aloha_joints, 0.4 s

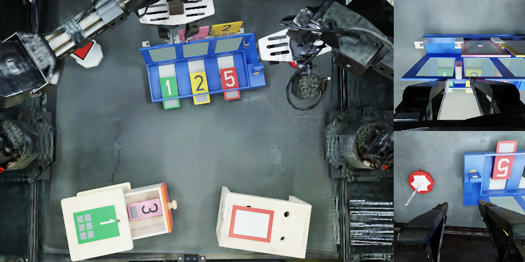R joints -38 -5 18 0 76 -136, 204 -209 170, 0 -1 -100, -14 99 -1, 41. L joints 33 37 -42 -6 97 -67, 247 28 159, -13 0 -99, 15 -99 -1, 28. Camera -1 1 853, 5 -2 -100, 0 -100 2
[0.576, 0.640, -0.730, -0.111, 1.700, -1.171, 0.44, -0.670, -0.085, 0.309, 0.004, 1.335, -2.367, 0.64]

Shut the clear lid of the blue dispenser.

[0.585, 0.628, -0.727, -0.111, 1.693, -1.166, 0.44, -0.670, -0.085, 0.309, 0.004, 1.335, -2.367, 0.64]
